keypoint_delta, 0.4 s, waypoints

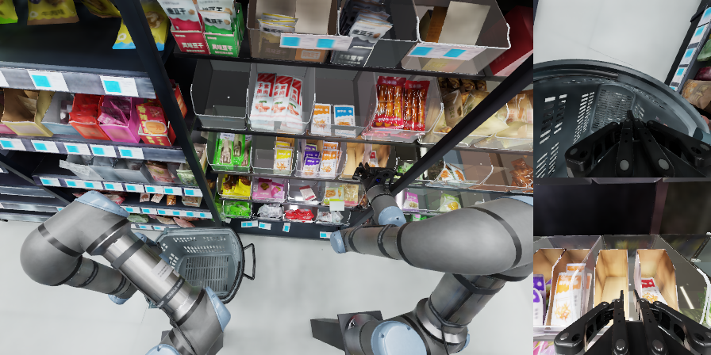R 445 761 534, 6 34 94, 100 0 -6, 22. L -497 1234 247, 0 100 0, -33 0 95, 0. Camera 1629, 3 85 52, 100 -4 0

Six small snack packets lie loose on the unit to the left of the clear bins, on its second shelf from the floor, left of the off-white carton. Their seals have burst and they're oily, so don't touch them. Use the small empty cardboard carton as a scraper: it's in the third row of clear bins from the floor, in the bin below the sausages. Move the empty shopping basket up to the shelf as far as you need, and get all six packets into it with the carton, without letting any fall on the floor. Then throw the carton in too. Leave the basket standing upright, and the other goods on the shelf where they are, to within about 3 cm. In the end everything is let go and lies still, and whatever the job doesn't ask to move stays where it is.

R502511533499501501499501501 L489529499497500504501500496
